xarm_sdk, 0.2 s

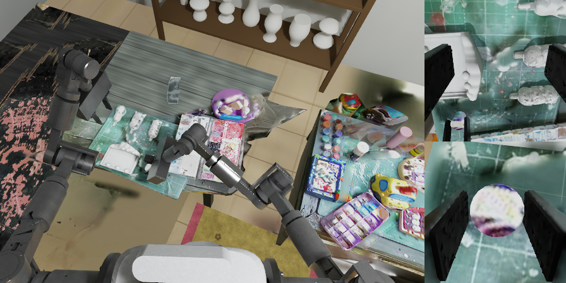R 456 219 180, 8 53 -84, 99 -17 -1, 37. L 611 387 336, 1 -1 -100, 94 -33 1, 63. Camera 7 -42 1314, 46 1 -89, 3 -100 1
right.set_servo_cartesian([455.8, 218.7, 180.4, -179.5, -32.4, 80.0])
right.set_gripper_position(332)
left.set_servo_cartesian([610.7, 387.2, 335.9, 179.4, 0.2, 70.5])
left.set_gripper_position(574)

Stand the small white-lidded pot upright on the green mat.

right.set_servo_cartesian([455.0, 218.5, 179.4, -179.6, -32.4, 80.1])
right.set_gripper_position(507)
left.set_servo_cartesian([609.3, 381.9, 334.8, 179.7, 0.6, 70.0])
left.set_gripper_position(578)
